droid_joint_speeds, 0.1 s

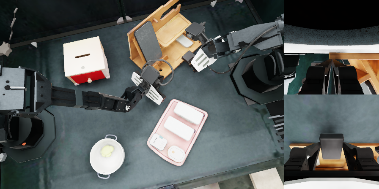R joints -16 -17 56 -23 38 61, 111 -229 52, 31 20 -93, -52 85 1, 45. L joints -2 32 21 -54 -39 31, 85 -89 23, 48 -79 -39, 85 53 -1, 0. Camera -181 22 665, 32 -3 -95, -22 -97 -5

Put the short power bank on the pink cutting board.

[0.63, -0.12, -0.08, -0.04, 0.35, 0.48, 0.40, 0.01, 0.01, 0.01, 0.05, 0.00, -0.05, 1.00]
